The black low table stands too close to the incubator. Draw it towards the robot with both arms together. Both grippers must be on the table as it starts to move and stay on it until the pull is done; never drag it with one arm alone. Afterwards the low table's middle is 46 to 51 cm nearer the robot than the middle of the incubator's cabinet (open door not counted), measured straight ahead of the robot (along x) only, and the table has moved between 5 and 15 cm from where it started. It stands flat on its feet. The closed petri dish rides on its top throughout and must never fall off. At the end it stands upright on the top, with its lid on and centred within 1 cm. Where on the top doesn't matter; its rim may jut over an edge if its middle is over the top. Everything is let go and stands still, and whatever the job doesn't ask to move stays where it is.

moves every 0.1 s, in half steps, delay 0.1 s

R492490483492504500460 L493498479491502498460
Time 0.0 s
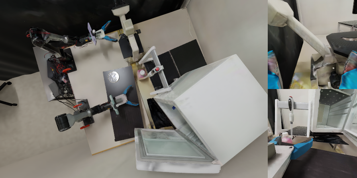C587 R504726251595500532532493405142 L460729384594504534533512406143

R482482467484508502460 L488494458483506498460
R472468431469516501460 L480486414468512495460
R466452399461522501480 L475476385457516491478
R463450367453526501493 L471468357449522491491
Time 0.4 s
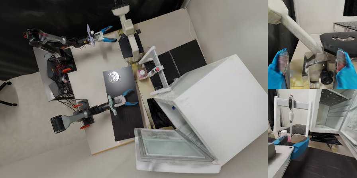C587 R501723246596505528528483406092 L458729375595506529529502404094

R462452347449530502500 L468466345444526490500
R460456337447532502500 L466464337443528493500
R458456335445532502500 L464464334443530493500
R454454336446532504500 L458466335444532497500
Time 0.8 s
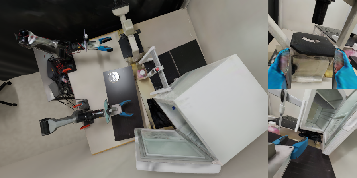C587 R495717222599512510514457411088 L454723349599508513514473405089

R448452339446532504500 L454468338444534499500
R439458344446530508500 L449470343445536502500
R432462347447530510500 L445472344444536505500
R423470354446530515500 L440478350445536509500
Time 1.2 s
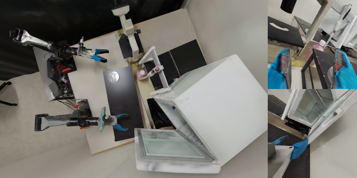C587 R487713195598517489503434425088 L446717322599507491496447415089

R416474359445530519500 L437480352445536513500
R406484370446528525500 L436488359447534518500
R400490377447526529500 L435492363448534522500
R394508395450522534500 L437500369447530529500
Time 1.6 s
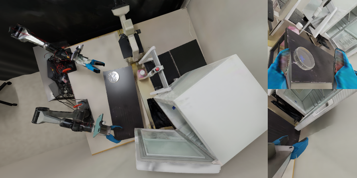C587 R473712173592523468502416445088 L436716298595510469486426434089

R390522408454518539500 L440502372448528533500
R398554450463504545500 L453524384449520538500
R407584487473494551500 L467548393453516546500
R439602537486478544500 L487578419462506548500
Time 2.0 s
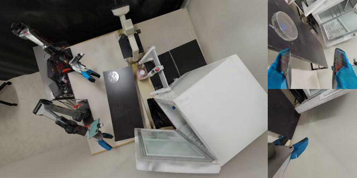C587 R456718159582533454518408466088 L427720278587516453494410457089

R466610567496470538500 L503590442470498546500
R488582571501470522500 L510576465479494536500
R497554558503476512500 L516554482484490526500
R499520533501486504500 L514518491489492513500
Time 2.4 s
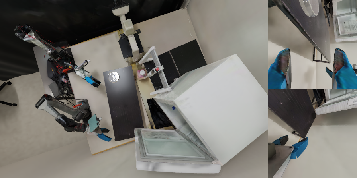C587 R450735168579549465541413471088 L426737270581532450517407468089

R502502516498494500500 L511494493491494504500
R501494504 L506482492492498500500
R500492500 L506480492493498497500
R499490496 L506480492494498499500
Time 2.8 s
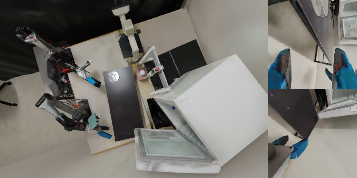C587 R450736172581550468543414472088 L427740269581534452522407470089

R499490494 L506480492493498497500
R499490494 L504482493494500499500
R499488494 L503486493
R499488494 L503486495
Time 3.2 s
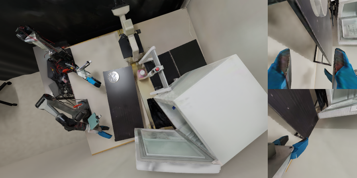C587 R450736172580550468543414472088 L427739269581534452522407471089

R499488494 L503488495
R499488494 L503488495
R499488494 L503488493
R499490494 L501488494
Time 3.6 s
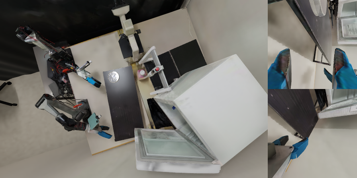C587 R450736172581550468543414472088 L427739269581534451522407471089

R499494496 L501488494
R499496496 L503490495
L503488495
L503488495
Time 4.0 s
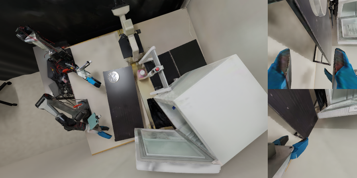C587 R450735171581549467542413473088 L427739269581533451522407471089

L501490494
L501490494
R516502500503498497500 L518492488498498500500
R529506500505496497500 L535494482500498500500
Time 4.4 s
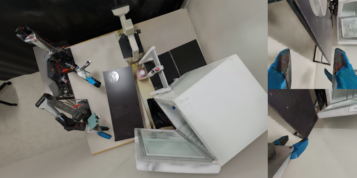C587 R450735171581549467542413474088 L427739269581534451522407471089

R544516496510496498500 L554500477504498499500
R552526494512498499500 L562504475504498501500
R548528493511500502500 L556506477
R540526495508500500500 L548506477502500501500
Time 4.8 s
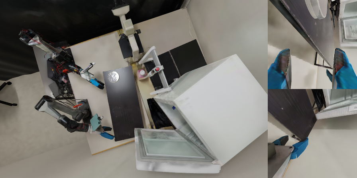C587 R456736170582548471541413471088 L435741266581535453522408468089

R528522496508500500473 L533502482500500502473
R518518498504500501473 L524500486500500502473
R511516502505500503460 L512496491500500500460
R504514501503500503460 L507494494498500500460
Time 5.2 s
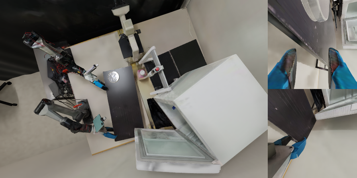C587 R461738170583548472540414469056 L440742264581537454523409467058

R502514501503500503460 L503492495498500500460
R506500499500500500469 L503494495498500500467
R506496499505504497476 L500500500502502500475
R506496499511506495476 L500502500507502496476
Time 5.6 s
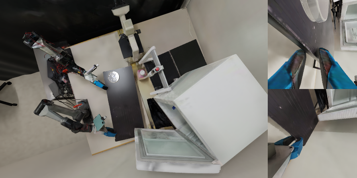C587 R460740170582551473544414473024 L441741263581536454525408471025

R506496499511506495477 L500502500507504496476
R506496501509506496490 L500502500509504496490
R507496503509504496490 L496502501509502496490
R505496503511504495490 L490502500509502496490
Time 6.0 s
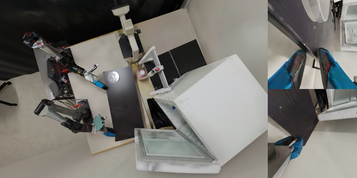C587 R460740170582551473544414473024 L441741263581536454526407472024

R504496507509500496490 L481502505511498495490
R503496512509498496490 L469502507511496495490
R505496519511494495490 L457502510513494493490
R506498525512492497490 L450502516513492493490
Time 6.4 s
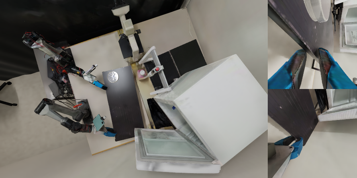C587 R460740170582550475545414475024 L439741263582537457528407475023

R507500529512490497490 L449502518515492492490
R508498533512490497490 L449502520515492494490
R512496536511488495490 L454502521517492494490
R515496538511488495490 L458500522517492492490
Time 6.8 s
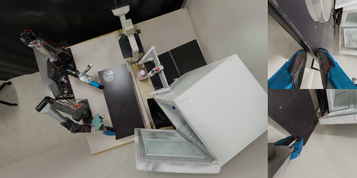C587 R460740174584551480547414478023 L432741265585537463530407478022

R517496539512488497490 L462500523519492492490
R518496543512488497490 L465500525519492492490
R520496543512490497490 L469500526519494492490
R523496544512490497490 L474498529521494491490
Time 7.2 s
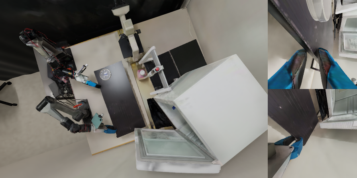C587 R461740178585551486548414481023 L426741267588537470532407481022

R519496539512492497490 L479498525521498491490
R518496533512496497490 L483498523521500493490
R514496525512498497490 L488498517521502493490
R513496520512500497490 L491498514521504491490
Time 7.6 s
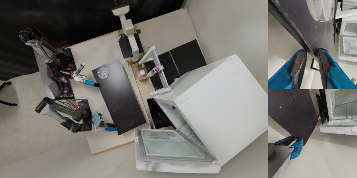C587 R463740182586550491549414484023 L424741269589537474534407483021

R509496512512502497540 L494498510521506491540
R509496510512502497540 L496498507521506491540
R508496508510502498532 L495496505515506492533
R506498507506500501511 L498490499503502497514
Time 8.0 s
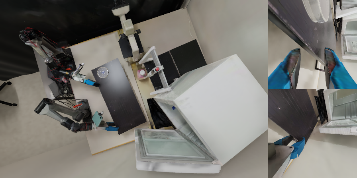C587 R464740184587549492547414481055 L423742271590537476531408474053

R505500505 L497490497
R505500505 L497488497
R503502505 L497488497
R503502503 L499488496
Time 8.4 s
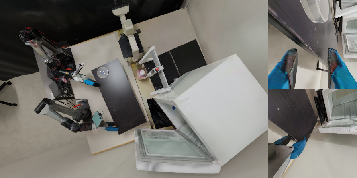C587 R464739184587549492547414479061 L423742271590537476530409471061

R492494500498500500526 L483480496491502498527
R479486499494500501526 L466472496489504498527
R469486499492500502514 L454472498487504499514
R466486504493500504500 L456476504488502501500
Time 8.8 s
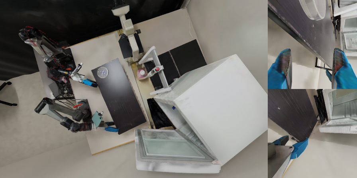C587 R462739183586550491547414480086 L420740270590536474529408473086

R470488505493500504500 L463482507490502502500
R474490504495500503500 L469484507492502502500
R478492503 L473488506494502501500
R481494505497500503500 L477490507
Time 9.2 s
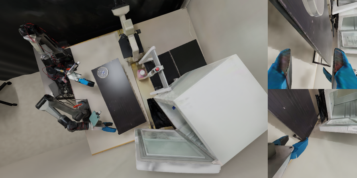C587 R458738183586550487548414483087 L414737271589535471529407476086

R485494506 L479492507494502501500
R484494504495498503500 L481492506
R484494504496500501500 L481492505
R486494503496500501500 L482492504
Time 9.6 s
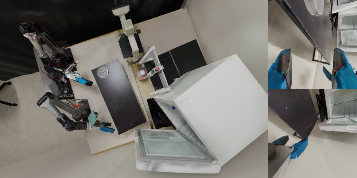C587 R455736182586549485547413485087 L411737272588535469529407477086

R491496504 L489494505
R495502505 L495496503
R497504507 L497496503
R497502507 L498496500
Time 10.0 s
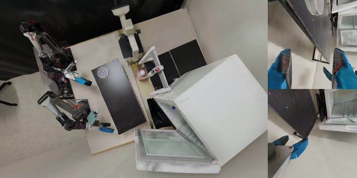C587 R454735182586549484547413486087 L409736272588535469529407477086

R497502505 L498496500
R499502506 L498496500
R499502506 L498496500
R499500506 L498496500
R499500506
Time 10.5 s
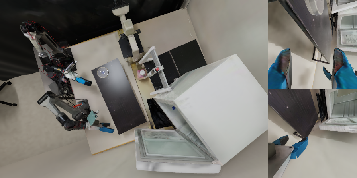C587 R454735182586549484547413486087 L409736272588535469529407477086

R499500506
R499500504
R499500504
R499500506
R499500506
R499500506
R499500506
R499500506
R499500506
R499500506
R499500506
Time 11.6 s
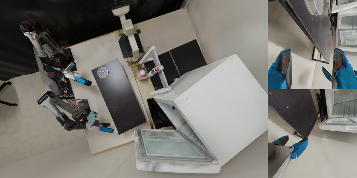C587 R454735182586549484547413486087 L409736272588535469529407478086

R499500506
R501500504
hold
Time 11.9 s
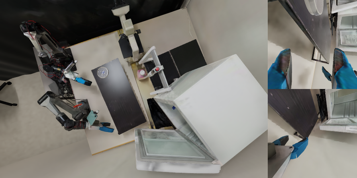C587 R454736183586549484548413486087 L409736272588535469529407478086

done
